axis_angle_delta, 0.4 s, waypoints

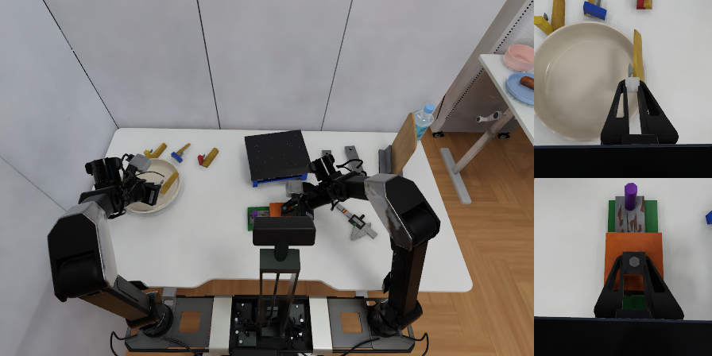R 279 -42 60, -4 77 -64, 100 5 0, 22. L 333 346 108, 65 -27 -71, -40 -91 -2, 14. Camera -133 22 853, 56 -1 -83, 0 -100 1

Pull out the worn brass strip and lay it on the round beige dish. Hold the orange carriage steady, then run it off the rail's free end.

right position: 0.0 0.0 0.0; gripper: 0.0
left position: 0.1 1.7 -0.5; rotation: 0.01 -0.03 1.00 5.0; gripper: 0.0
